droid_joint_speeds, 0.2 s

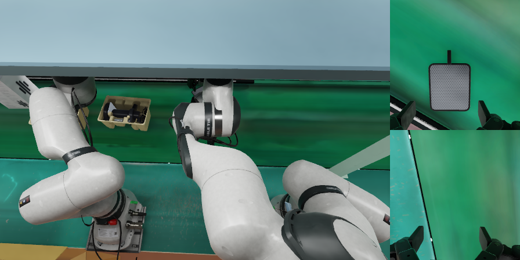R joints -33 -50 84 -150 62 121 -77, 279 -40 141, 0 0 -100, 99 -17 0, 82. L joints -153 -77 104 -95 79 104 81, 586 14 67, 0 0 -100, -54 84 0, 89. Camera -106 -1 931, 46 4 -89, 4 -100 -3

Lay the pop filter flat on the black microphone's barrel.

[0.00, 0.00, 0.00, 0.00, 0.00, 0.00, 0.00, 0.08, -0.01, -0.07, 0.05, 0.00, 0.07, 0.05, -0.02, 0.00]
